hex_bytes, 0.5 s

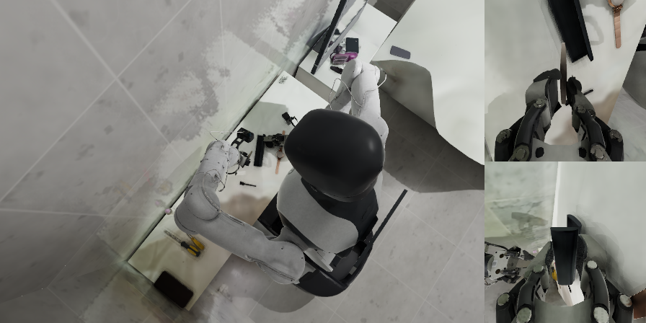R 115 1353 406, -94 33 13, 33 94 0, 31. L 20 1303 299, 38 91 13, 82 -27 -51, 7. Camera 1383, 0 98 22, 100 0 0

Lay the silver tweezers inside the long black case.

800800800800800800DBE9D47B38C285B88F4DEFFF
